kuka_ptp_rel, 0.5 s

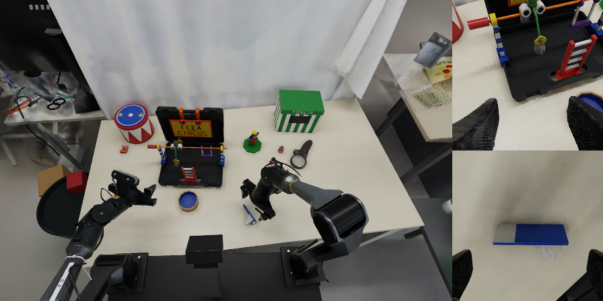R joints 22 90 -43 18 50 75, 191 -151 79, -11 20 -97, -86 -50 0, 98. L joints 1 49 -23 -44 25 55, 245 233 194, 71 -29 -64, -37 -93 0, 60. Camera -112 -33 950, 54 -3 -84, -5 -100 0

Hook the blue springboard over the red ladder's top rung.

R: PTP_REL {A1 1.31, A2 4.10, A3 3.56, A4 2.49, A5 -7.47, A6 -2.12}
R: GRIP(99.4)
L: GRIP(61.2)
